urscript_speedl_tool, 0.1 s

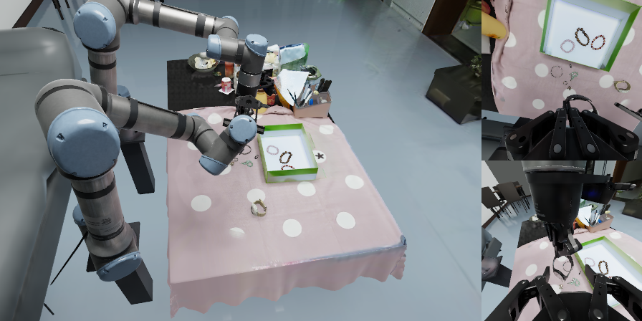R 12 752 893, 2 62 79, 98 15 -15, 76. L 0 778 958, -17 99 -3, 36 4 -93, 4. Camera 996, 0 72 69, 100 0 0

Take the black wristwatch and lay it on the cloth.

speedl(in_tool([-0.003, 0.006, -0.002, 0.00, 0.00, 0.00]), a=5) # right
rq_move(34) # right
speedl(in_tool([0.000, 0.000, 0.000, 0.00, 0.00, 0.00]), a=5) # left
rq_move(255) # left
